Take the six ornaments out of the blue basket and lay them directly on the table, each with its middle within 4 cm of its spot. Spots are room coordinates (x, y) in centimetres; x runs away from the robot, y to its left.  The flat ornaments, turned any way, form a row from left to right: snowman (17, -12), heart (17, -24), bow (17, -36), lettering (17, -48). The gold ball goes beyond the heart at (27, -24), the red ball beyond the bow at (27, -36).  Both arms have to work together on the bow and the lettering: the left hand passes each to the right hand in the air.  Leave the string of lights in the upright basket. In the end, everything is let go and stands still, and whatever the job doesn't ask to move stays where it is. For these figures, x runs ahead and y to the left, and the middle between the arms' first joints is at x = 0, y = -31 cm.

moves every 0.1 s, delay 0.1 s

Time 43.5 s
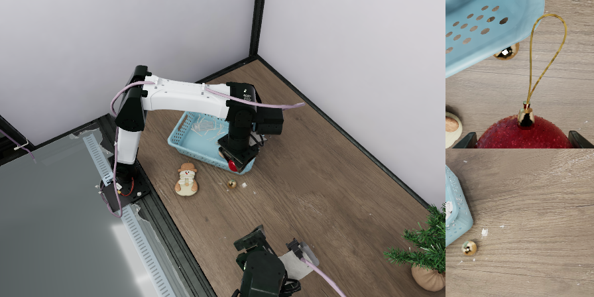C557 R527648284534560573559546434094 L510673344498599485567490427043

L526513475503503494500
L526515472503504494500
L527515473503504493500
L530517468504505492500
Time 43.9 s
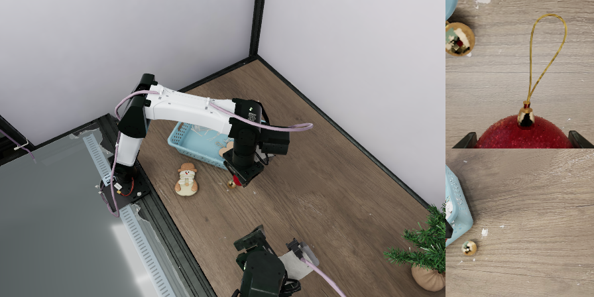C557 R527648284534560573559546434094 L513675334499599486562490422043

L526516475503504493500
L525523474503506493500
L525529478503506492500
L528536476503508491500
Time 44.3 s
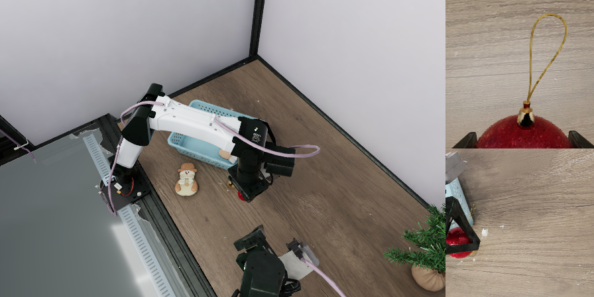C557 R527648284534560573559546434094 L517679324501599488555489417043

L524532484503505492500
L517539490503506493500
L513542499503505494500
L512543503503506494500
